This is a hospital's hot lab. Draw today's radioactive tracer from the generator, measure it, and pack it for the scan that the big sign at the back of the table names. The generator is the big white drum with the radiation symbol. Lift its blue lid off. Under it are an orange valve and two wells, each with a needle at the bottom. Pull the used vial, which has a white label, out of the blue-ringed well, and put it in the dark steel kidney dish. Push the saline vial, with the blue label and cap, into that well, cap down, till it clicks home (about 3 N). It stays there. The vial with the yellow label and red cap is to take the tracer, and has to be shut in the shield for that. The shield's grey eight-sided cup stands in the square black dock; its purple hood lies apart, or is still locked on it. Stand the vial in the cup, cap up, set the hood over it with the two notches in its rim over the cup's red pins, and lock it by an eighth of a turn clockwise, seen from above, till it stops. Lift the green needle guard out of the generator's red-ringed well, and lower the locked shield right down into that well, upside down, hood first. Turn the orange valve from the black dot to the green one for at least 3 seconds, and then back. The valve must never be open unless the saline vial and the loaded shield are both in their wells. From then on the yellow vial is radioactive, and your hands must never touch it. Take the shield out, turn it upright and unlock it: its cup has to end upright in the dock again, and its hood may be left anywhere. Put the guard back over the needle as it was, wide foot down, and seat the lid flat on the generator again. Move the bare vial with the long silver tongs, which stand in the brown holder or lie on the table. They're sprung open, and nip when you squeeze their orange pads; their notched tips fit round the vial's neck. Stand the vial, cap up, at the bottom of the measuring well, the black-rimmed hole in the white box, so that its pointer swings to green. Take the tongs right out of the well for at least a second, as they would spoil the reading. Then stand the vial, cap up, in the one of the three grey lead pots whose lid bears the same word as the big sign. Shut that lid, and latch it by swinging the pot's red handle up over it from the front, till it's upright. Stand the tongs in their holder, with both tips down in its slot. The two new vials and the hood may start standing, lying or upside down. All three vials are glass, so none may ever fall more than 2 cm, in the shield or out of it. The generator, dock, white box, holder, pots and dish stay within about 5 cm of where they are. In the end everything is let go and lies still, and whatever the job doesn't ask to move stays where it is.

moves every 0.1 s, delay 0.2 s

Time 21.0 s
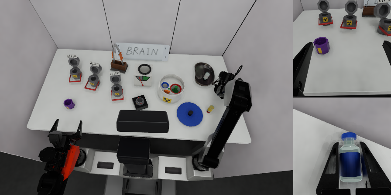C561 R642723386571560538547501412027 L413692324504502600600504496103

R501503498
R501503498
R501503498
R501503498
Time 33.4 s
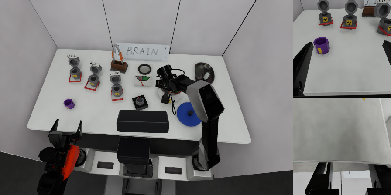C561 R534708389505586550401499510044 L413692324504502600600504496103

hold
R500488495
R500475489
R504466490497509510500
R507460496496519520500
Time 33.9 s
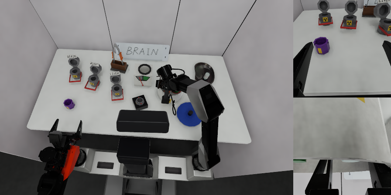C561 R535708387505588548401500511044 L413692324504502600600504496103

R514465503494525523500
R518473505492527524500
R519478504491527524500
R520480503490528523500
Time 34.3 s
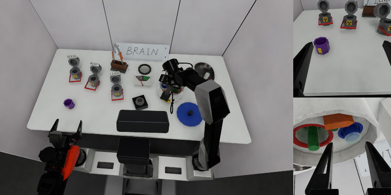C561 R537697384492592537410477538044 L413692324504502600600504496103

R519483502489528522500
R518487502489527522500
R518493501488527522500
R518497501487528522500
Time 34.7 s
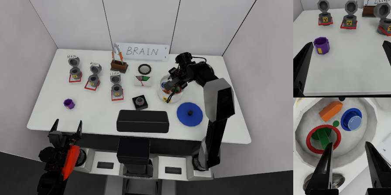C561 R542693383472592527444462574044 L413692324504502600600504496103

R518502500486527521500
R518507499486526521500
R518508498485526521500
R518508496484526521500
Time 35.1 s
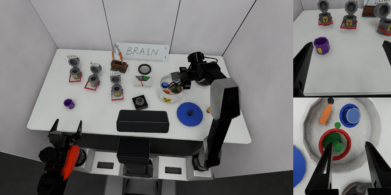C561 R547693383452585522490469595044 L413692324504502600600504496103

R516506497486522518500
R515505496488518516500
R509501499494510508500
R506499501499504501500
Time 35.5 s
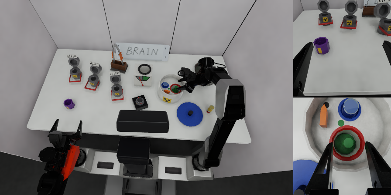C561 R552697381435573522528496596044 L413692324504502600600504496103

R502497502
R501497501
R501497501
R501496502
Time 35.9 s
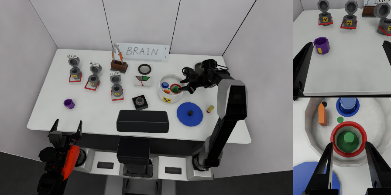C561 R554698380433571523535502594044 L413692324504502600600504496103

R501497502
hold
hold
hold
hold
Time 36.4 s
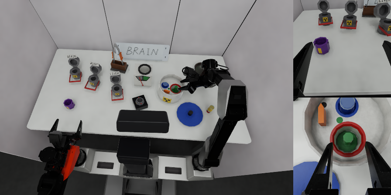C561 R554697380433571524535501594044 L413692324504502600600504496103

hold
R491511503501500500491
R483523506501500500491
R481526503499499500494
R485525501
R492515500
R496507498
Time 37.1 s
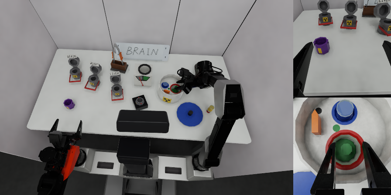C561 R549703383434570527535498594036 L413692324504502600600504496103

R499503499
R499502499
R499502499
hold
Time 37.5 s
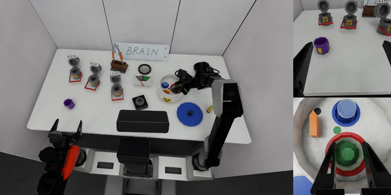C561 R548705383434570526535499594036 L413692324504502600600504496103

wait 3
R500501500500500500464
R500501500500500500464
R500500500499500500479
R500500500499500500484
R500501500499500500484
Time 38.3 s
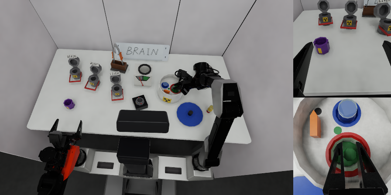C561 R548705383434570526535499594017 L413692324504502600600504496103

R500501500500500500484
R500487500501500500490
R500472500503500500490
R500462502503500500490
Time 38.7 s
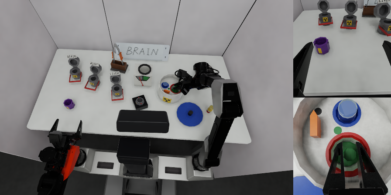C561 R548705383434571525535500594017 L413692324504502600600504496103

R500457502503500500490
R504447515503503500490
R509438527503507500490
R519455551508514502490
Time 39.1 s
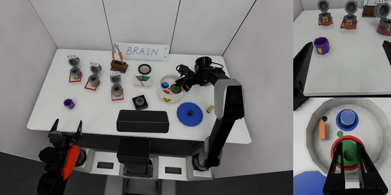C561 R548694383434571525536500593017 L413692324504502600600504496103

R528481566510519502490
R533515565506520502490
R531532560503518502490
R524554540496512500490
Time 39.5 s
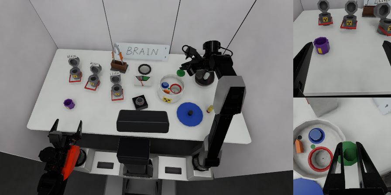C561 R555679402440566544554493584017 L413692324504502600600504496103

R516569524491508499490
R509570511491505500490
R506564504494502500490
R505541500497501500490
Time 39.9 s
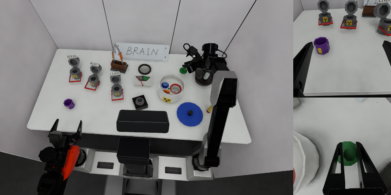C561 R563698416447568551566496575017 L413692324504502600600504496103

R503519500
R503504501
R503501500
R503501500
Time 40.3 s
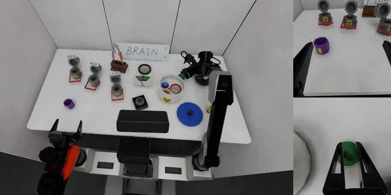C561 R564712417447570548567499574017 L413692324504502600600504496103

R502501500
R502501500
R502501500
R502501500
hold
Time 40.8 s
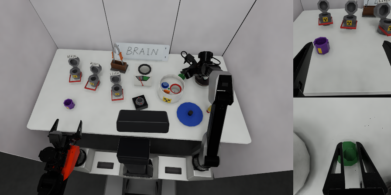C561 R564712417447569549567499574017 L413692324504502600600504496103

hold
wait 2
R500501499499500500535
R500501499499500500535
R500499500500500500527
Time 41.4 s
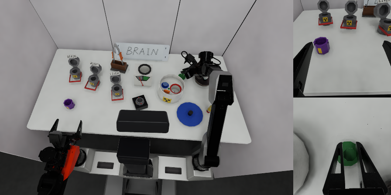C561 R564712417448570549568499574020 L413692324504502600600504496103

R499496502502500500508
R499495502
R499497500
R499497500
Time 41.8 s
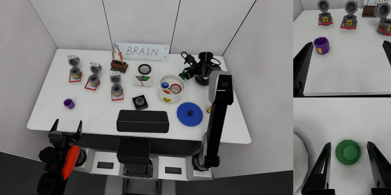C561 R565713417448570548568500574050 L413692324504502600600504496103

R505486495
R512476489
R527479472493506496500
R539488457486512491500
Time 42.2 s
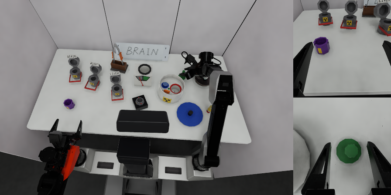C561 R566711415448571548568500574050 L413692324504502600600504496103

R542498445481515488500
R540504439480516488500
R536504436480515487500
R534502434480514487500
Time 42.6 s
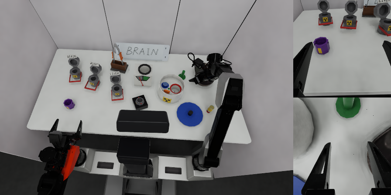C561 R580709398465586538579505561050 L413692324504502600600504496103

R530498433481512487500
R529497431481512487500
R523494438484510489500
R519493447486507490500
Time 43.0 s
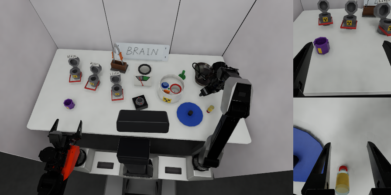C561 R593711371489598515590503543050 L413692324504502600600504496103

R510495470493504495500
R503498490
hold
hold
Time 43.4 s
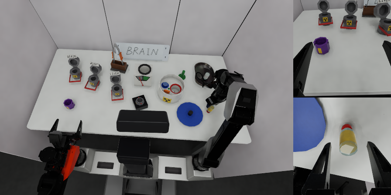C561 R599710354500600500594500535050 L413692324504502600600504496103

hold
R500515499500509500500
R500530497500518500500
R499531495499514500500
R499526496498507500500
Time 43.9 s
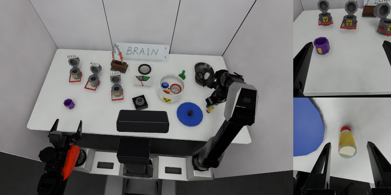C561 R600712355501600502597499526050 L413692324504502600600504496103

R499514498498503501500
R499506498
R500502499
hold
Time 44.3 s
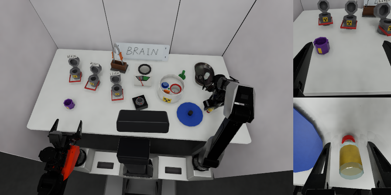C561 R599720354501600501599499516050 L413692324504502600600504496103

hold
R500501500500500500460 L500500500500500500460
R500501500500500500460 L500500500500500500460
R500501500500500500464 L500500500500500500460
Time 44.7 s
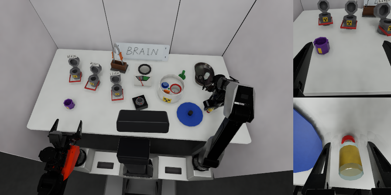C561 R599720354500600501599499516043 L413692324504502600600504496097

R500501500500500500473 L500500500500500500468
R500501500500500500473 L500500500500500500481
R500501500500500500473 L500500500500500500493
hold
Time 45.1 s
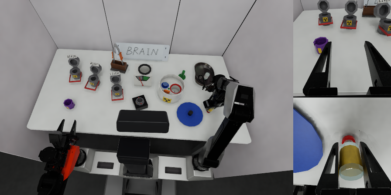C561 R599720354500600501599500516028 L413692324504502600600504496044

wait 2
R499488501 L500483509492500500500
R498476502501499500490 L501465517485500501500
R481466518513496502490 L502459539477500502500
R465460533525493503490 L501464556472500502500
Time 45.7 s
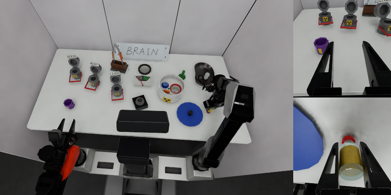C561 R599719353500600499599500516028 L413687325504506600600504496040

R452456535531489505490 L507476574471501498500
R447455530531488507490 L513481588472502495500
R445454521528488509490 L529487596479504483500
R444453517527487511490 L544493599485505472500
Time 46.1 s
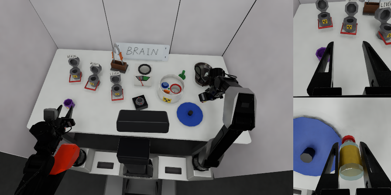C561 R586706365493596528597500524028 L414674337504524597600503495040

R443455516526487512490 L563497592490507460500
R441458517525487512490 L578500581494509452500
R438463517524486513490 L585505561493512452500
R437467517523485514490 L583511541492514457500
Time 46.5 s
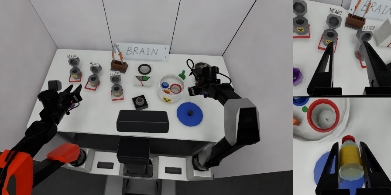C561 R564690374473578557592503540028 L426666362519528594594467491040

R436474517521485514490 L576512524490514463500
R435479517519485513490 L573511513489514465500
R432485511517485514490 L573511503487516466500
R431487506516484514490 L573512496485518467500
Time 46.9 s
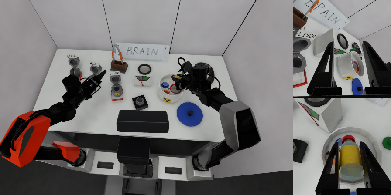C561 R540677382448548571582503558028 L456663376548513587552416484040

R431487494516482515490 L563514492485516473500
R432486487516482516490 L554514489486515479500
R442489479513484513490 L532513492491509490500
R451491477511485511490 L513511498497504498500
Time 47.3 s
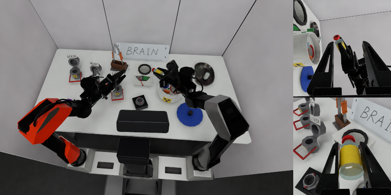C561 R514669384426517565566502575028 L481663374569500573505400494040

R472496485506491506490 L503505500
R489499494502497502490 L501502500
R498499499
R499496499
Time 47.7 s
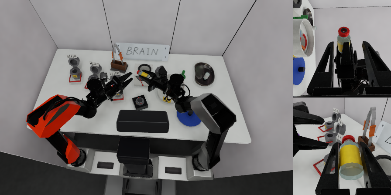C561 R499667377415501553553499585028 L487665372573499569500400499040

R499496500
R499496500
R500497500
R500498500
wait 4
L507503509500499500500
L514506517
L520507522
L522507521
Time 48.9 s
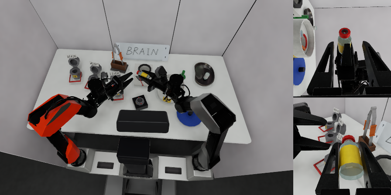C561 R499667377415500553553500585028 L488666374573499569499400499040

L518505516
L513505512
L507503507
L503502503
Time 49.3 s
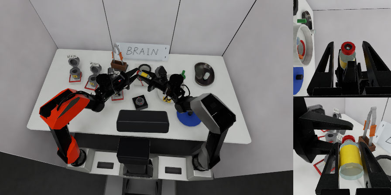C561 R499667377415500553553500585028 L495667381573499569499400499040

hold
hold
hold
L501499500500499500460
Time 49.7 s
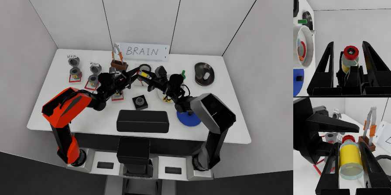C561 R499667377415500553553500585028 L496667382573499569500400499040

L501500500500499500460
L501500499500500500475
L500501499500500500479
L500500500500500500479
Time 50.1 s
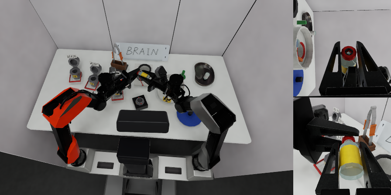C561 R499667377415501553553500585028 L496667382572499569499400499022

L501500500500500500479
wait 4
R500499500500500500515
R500499500500500500515
R500500499500500500513
R500504499 L498498501
R500504499 L498497501
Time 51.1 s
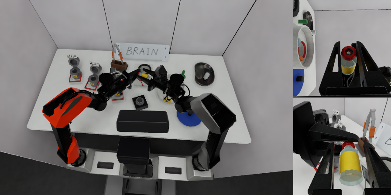C561 R499665377415499553553499585041 L497668382572500569500400500022

R500504500 L498498501
R500503500 L498498500
R511502493 L499498500
R522502486 L499498500
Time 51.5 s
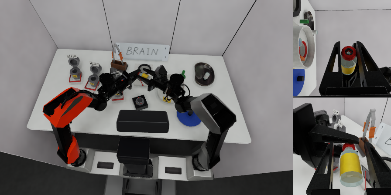C561 R499665377415499553553499585042 L497668382572500569500400500022

R536495487499502500500
R544488491499505500500
R548475506497511498500 L502508497510505513490
R547466519495515496500 L505518494519510526490
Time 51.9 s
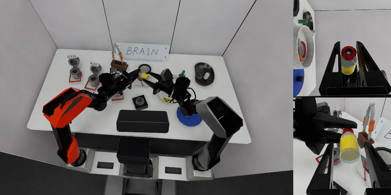C561 R507667373416502554554501584042 L497668382572500569500400500022

R544460519497515497500 L504523492522513529490
R539461512499513498500 L504522492523515527490
R524477505500507499500 L503522491524516525490
R510487502502503500500 L502522490524517524490
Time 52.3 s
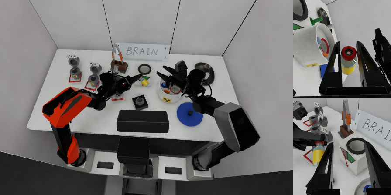C561 R524658378427512567568504573042 L498674378581507558530410469022

R503497501 L501522489524518522490
L500519488526520520490
L500518487527521518490
L499517486527521516490
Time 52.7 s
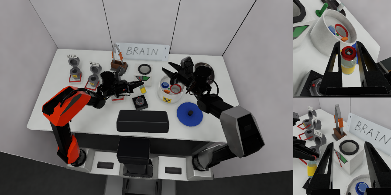C561 R528653379430511570571503571042 L499682373590517540542443429022

L498516485527522513490
L497516484527523510490
L498520490517515506490
L498525496507507503490
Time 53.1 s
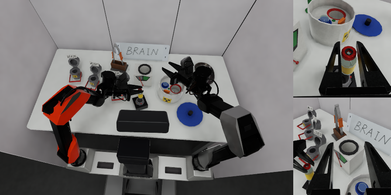C561 R528653379430511570571503570042 L499687366596524518521488403022

L499519498502503502490
L499513499
L500505500
hold
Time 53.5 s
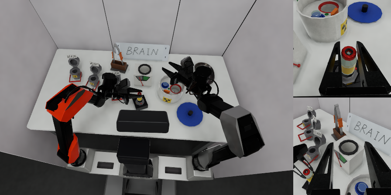C561 R528653379430511570571503570042 L498694364596526511511500401022

hold
hold
L501504501
L501506501
L502508501
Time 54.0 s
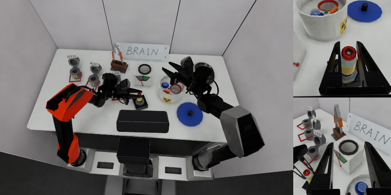C561 R528653379430511570571503570042 L498694364596526510511500401022

L501509501
L500509500
L500510499
L500510499
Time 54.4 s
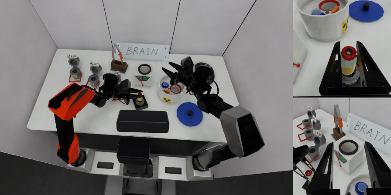C561 R528653379430511570571503570042 L499696365596525511511501401022

L500510500
L500511500
L500511500
L500511500
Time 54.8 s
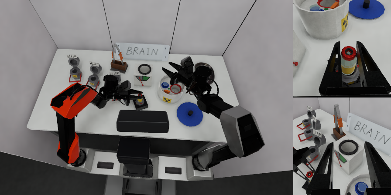C561 R528653379430511570571503570042 L499698365596525511511501401022

L500510500
L499510500
L499510500
L499510500
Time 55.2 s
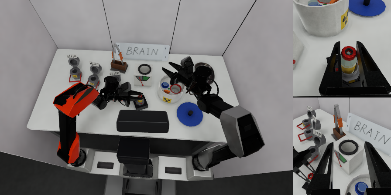C561 R528653379430511570571503570042 L499702365596525510511500401022

L500509500
L500508500
L500507500
L500507500
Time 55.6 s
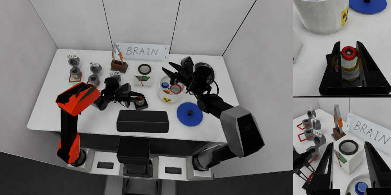C561 R528653379430511570571503570042 L499704365596525510511500401022

L500507500
L500505500
L500504500
L500503500
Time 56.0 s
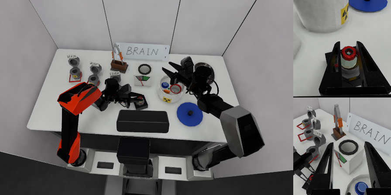C561 R528653379430511570571503570042 L499706365596525510510500401022

L500503500
L499504500
L499504499
L500503500
L500503500
L500503500
